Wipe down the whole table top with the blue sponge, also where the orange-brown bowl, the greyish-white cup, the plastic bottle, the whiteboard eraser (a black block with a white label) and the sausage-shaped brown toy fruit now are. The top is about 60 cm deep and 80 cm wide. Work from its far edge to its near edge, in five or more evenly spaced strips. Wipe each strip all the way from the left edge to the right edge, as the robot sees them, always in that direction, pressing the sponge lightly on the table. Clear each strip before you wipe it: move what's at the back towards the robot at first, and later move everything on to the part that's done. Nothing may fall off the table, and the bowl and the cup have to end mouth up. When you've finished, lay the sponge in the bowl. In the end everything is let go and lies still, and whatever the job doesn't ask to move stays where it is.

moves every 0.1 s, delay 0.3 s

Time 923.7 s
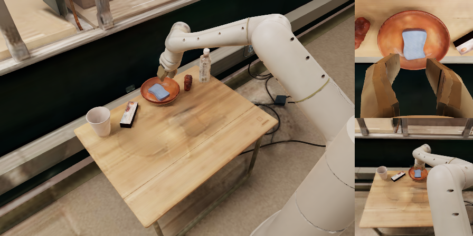C546 R488694504476593528576500565091e573596431

R502500500
hold
hold
hold
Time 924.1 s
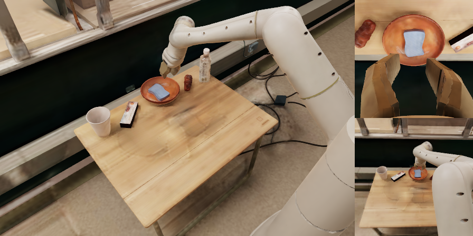C546 R489690502476593528576500565091e577591430

hold
hold
hold
hold
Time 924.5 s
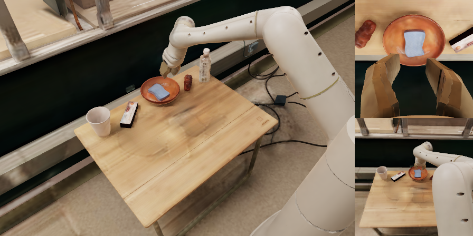C546 R490691502476593528576500565091e577591430

hold
hold
hold
hold
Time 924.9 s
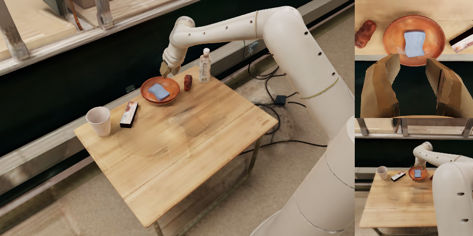C546 R490691502476593528576500565091e577591430

hold
hold
hold
hold
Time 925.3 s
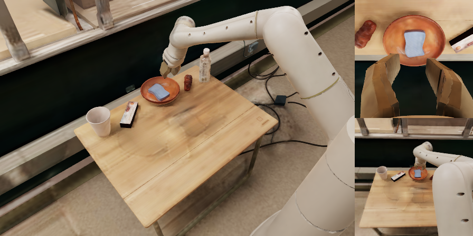C546 R490690502476593528576500565091e577591430

done
